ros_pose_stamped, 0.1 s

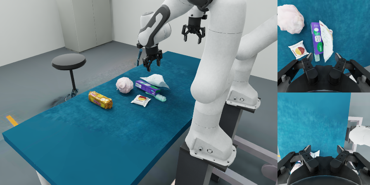R 320 -250 305, -2 -1 -100, -100 0 2, 85. L 440 2 184, -3 -19 -98, -20 -96 19, 72. Camera -198 980 712, 52 -68 -52, -79 -61 0
right_pose: {position: {x: 0.3203, y: -0.2505, z: 0.3049}, orientation: {x: 0.706, y: -0.708, z: -0.001, w: 0.010}}
right_gripper: {position: 0.0849}
left_pose: {position: {x: 0.4395, y: 0.0020, z: 0.1845}, orientation: {x: 0.990, y: -0.104, z: -0.007, w: 0.096}}
left_gripper: {position: 0.0718}

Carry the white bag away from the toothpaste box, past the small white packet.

left_pose: {position: {x: 0.4461, y: -0.0124, z: 0.1747}, orientation: {x: 0.992, y: -0.073, z: -0.013, w: 0.104}}
left_gripper: {position: 0.0720}
